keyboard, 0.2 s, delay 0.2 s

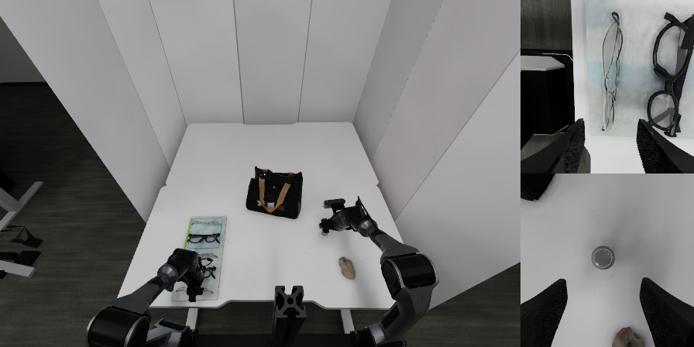R 281 859 509, -5 93 36, 99 1 13, 67. L -241 895 291, 0 100 -1, -2 1 100, 46. Camera 973, -1 72 69, 100 2 0

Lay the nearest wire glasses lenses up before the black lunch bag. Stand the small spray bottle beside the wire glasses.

R> a1 f12 w6 x1 L> f8 x1
